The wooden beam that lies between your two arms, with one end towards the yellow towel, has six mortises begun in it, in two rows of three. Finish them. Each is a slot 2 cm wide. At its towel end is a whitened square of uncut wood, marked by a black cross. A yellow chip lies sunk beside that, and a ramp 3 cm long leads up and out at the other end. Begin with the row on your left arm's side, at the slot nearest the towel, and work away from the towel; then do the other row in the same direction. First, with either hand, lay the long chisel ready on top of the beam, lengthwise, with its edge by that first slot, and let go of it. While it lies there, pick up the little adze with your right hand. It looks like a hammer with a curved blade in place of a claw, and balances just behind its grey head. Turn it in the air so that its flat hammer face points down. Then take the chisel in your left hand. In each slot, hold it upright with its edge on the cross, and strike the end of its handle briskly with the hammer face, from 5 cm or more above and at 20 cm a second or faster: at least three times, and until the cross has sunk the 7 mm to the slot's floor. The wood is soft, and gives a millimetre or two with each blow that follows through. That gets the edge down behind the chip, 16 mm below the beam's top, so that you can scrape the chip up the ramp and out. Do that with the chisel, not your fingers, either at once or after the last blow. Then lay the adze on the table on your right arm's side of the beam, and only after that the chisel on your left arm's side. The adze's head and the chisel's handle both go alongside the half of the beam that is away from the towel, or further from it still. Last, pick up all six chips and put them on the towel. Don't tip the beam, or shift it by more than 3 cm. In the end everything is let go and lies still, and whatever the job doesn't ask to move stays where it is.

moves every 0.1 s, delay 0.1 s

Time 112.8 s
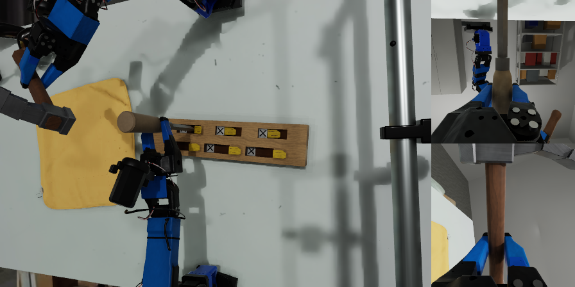C568 R387585272437499422524595479016 L418627262493507600600500507029

L512496498499504500490
L508493497500502500490
L503489495501501500490
L512491496501504500490
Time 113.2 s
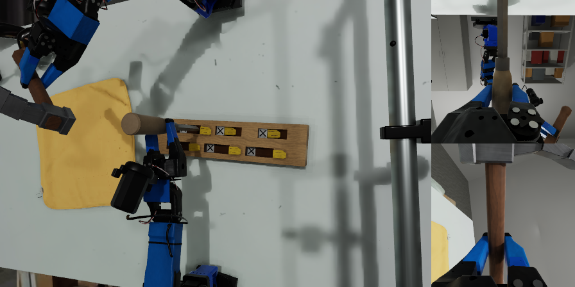C568 R387584272437499422524595479016 L422623261497504600600500503029

L521498499499507500490
L523501500497507500490
L511501500498504500490
L508502499499503500490
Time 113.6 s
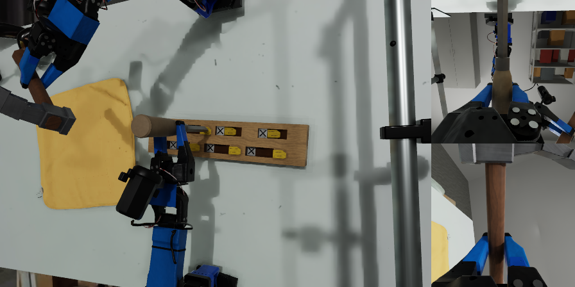C568 R387584272437499422524595479016 L429621261506504600600500494029

L510505499499503500490
L512506499499504500490
L509507500498503500490
L507507500
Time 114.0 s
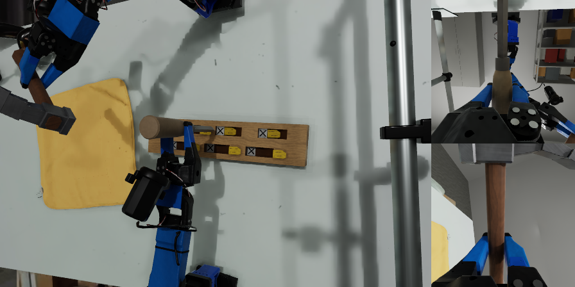C568 R387584272437499422524595479016 L433621260510503599600500490029

L507506500499502500490
L507508500498502500490
L507508500498502500490
L504509500
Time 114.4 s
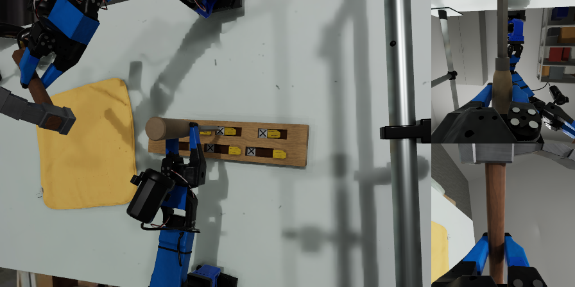C568 R387584272437499422524595479016 L436621260513502599599500487029

L501507501
L500507501
L500507501
L500507501
L500507501
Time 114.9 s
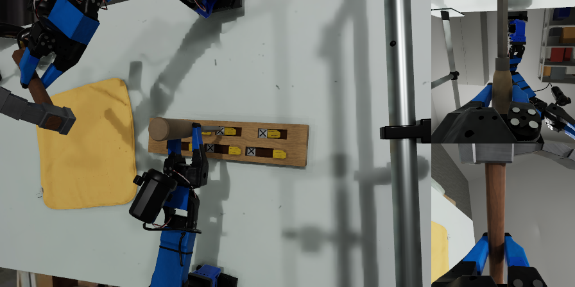C568 R387584272437499422524595479016 L436622260513502599599500487029

L500505500
L500504500
L500502500
hold
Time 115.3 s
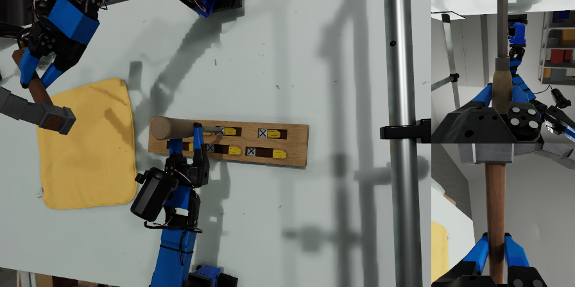C568 R387584272437499422524595479016 L436623260513504599599500487029

hold
R510499495500496500490 L495504500499498500490
R521496491500491500490 L490506500498497500490
R526494489499488499490 L491508500498497500490
R529490490498488500490 L491510500
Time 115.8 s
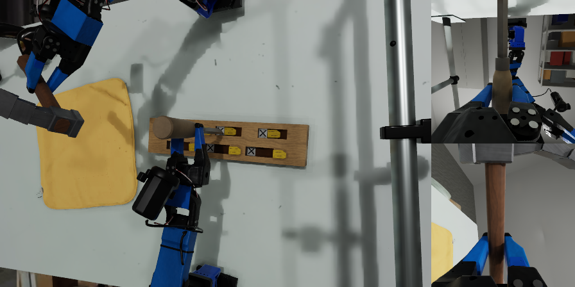C568 R392585269444501417527595483016 L435625260512506599599500488029

R528490491498488500490 L491508500500497500490
R525492491498489500490 L490505500500497500490
R517494494498492500490 L492501501
R514496495499494499490 L495503501499498500490
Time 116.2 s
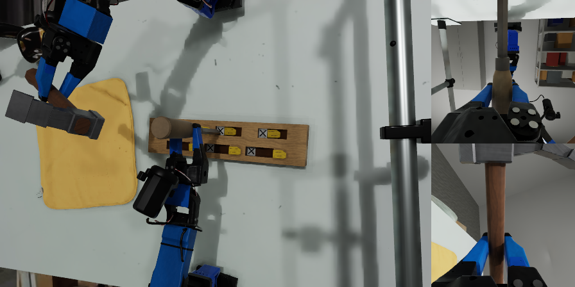C568 R401581266455499411529594484016 L434627260510506599599500490029

R513498495500494499490 L496504500
R513498494500494500490 L496504500
R510498495500495500490 L496504500498499500490
R509499496500496499490 L496505500
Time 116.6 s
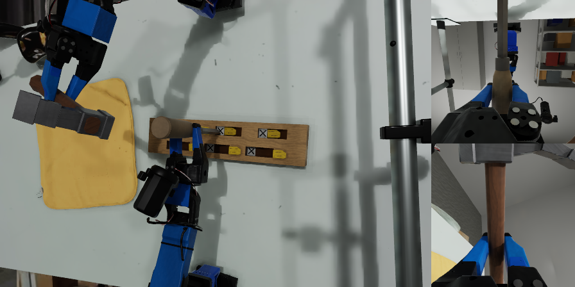C568 R406580264462498408531594486016 L433628260510506599600500490029

R508499497500497499490 L497506500
R505500498 L497509500496499500490
R502500498 L497511500495499500490
R502501499 L496512500495499500490
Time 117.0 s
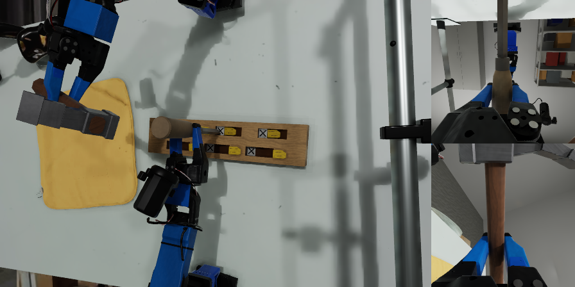C568 R407580263464499407532594486016 L433628260510506599600500490029

R502501499 L496512500495499500490
R502501499 L496511500496499500490
R502501499 L496510500496499500490
L496508500496499500490
L496509500496499500490
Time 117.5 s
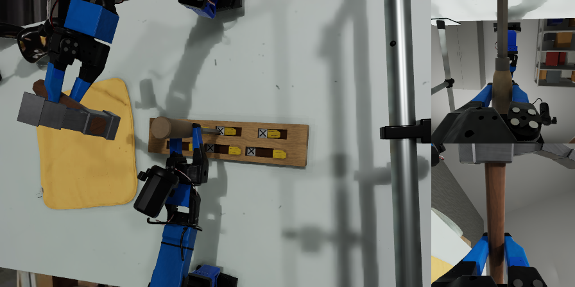C568 R408580263464499407532594486016 L433628260510505599600500490029

L496511500496499500490
L496507501497499500490
L497506501497499500490
L498506500
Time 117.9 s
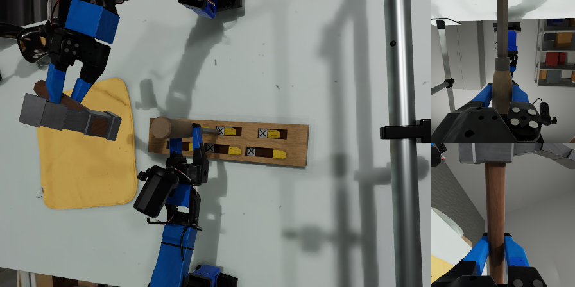C568 R408580263464499407532594487016 L433628260510505599600500490029

L498504500
L498504500
L498504500
L499502500
L499502500
L499502500
L499502500
L499502500
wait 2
R500514500503501508490
R500529500506501516490
R500538498509501518490
R501537498508501518490
R502535496507500518490
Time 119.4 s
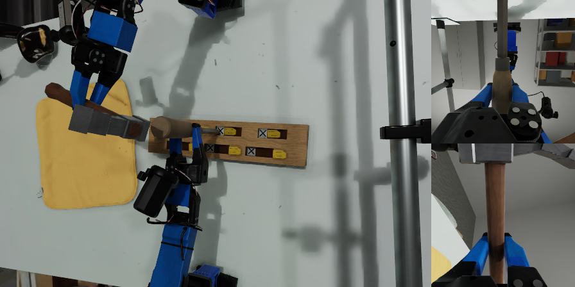C568 R408593262465499406508600495016 L433628260510505599600500490029

R502535492507500518490
R500507498502500502490
R497490503502500485490
R497476504498500482490 L500497500
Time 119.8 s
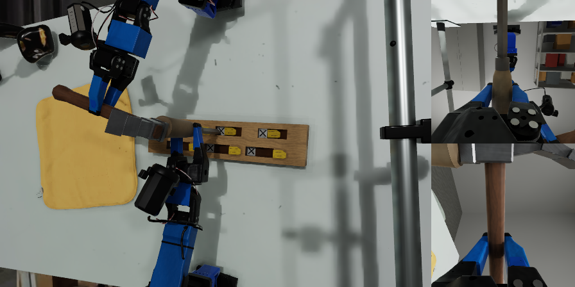C568 R409598262466501406505600500016 L433629260510507599600500490029

R497464504492501483490 L500497500
R497465502493500483490 L500498500
R497468499494500482490
R498496499499501498490
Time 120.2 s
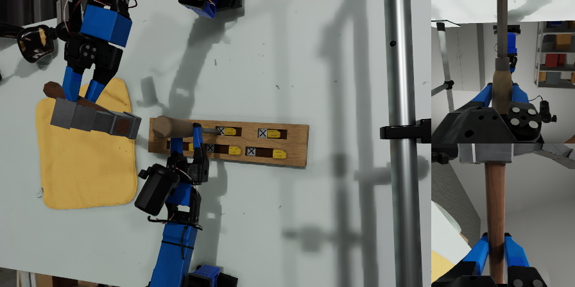C568 R409582263465499406531594488016 L433629260510507599600500490029

R498525500505502515490
R499541497510502518490
R500539497509501517490
R501533496507500518490
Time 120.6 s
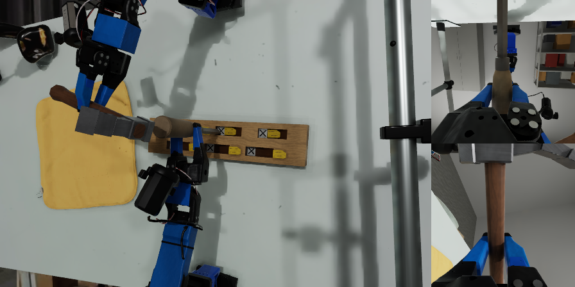C568 R409595262466498406508600495016 L433629260510507599600500490029

R501534492507500519490
R499508499502501503490
R497491504502501485490
R495480504500501481490 L501498500
